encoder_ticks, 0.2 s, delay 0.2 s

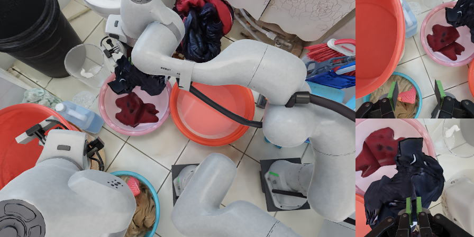R joints 36 56 33 -47 -22 112 -66, 506 454 381, 5 27 -96, 81 56 20, 10. L joints 52 -53 19 -151 5 118 29, 140 560 525, 31 22 -93, 58 -82 0, 65. Camera 102 307 1069, 22 -3 -98, -6 -100 2
2460,2688,2419,1517,1799,3322,1292,10,2636,1441,2261,327,2105,3395,2383,65

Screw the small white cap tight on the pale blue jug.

2459,2688,2419,1516,1801,3325,1286,0,2635,1447,2263,332,2104,3393,2385,65
